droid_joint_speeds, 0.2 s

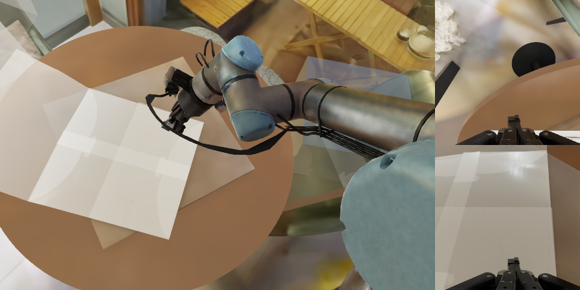R joints 86 -65 110 -141 -63 121, 593 -92 47, 11 44 -89, 85 -51 -14, 0. L joints 94 -52 74 -89 -116 135, 620 367 106, -32 -47 -83, 82 -57 0, 1. Camera 217 52 751, 36 -31 -88, -36 -91 18

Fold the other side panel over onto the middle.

[0.00, 0.00, 0.00, 0.00, 0.00, 0.00, 1.00, -0.05, -0.11, 0.05, 0.03, 0.01, -0.06, 1.00]
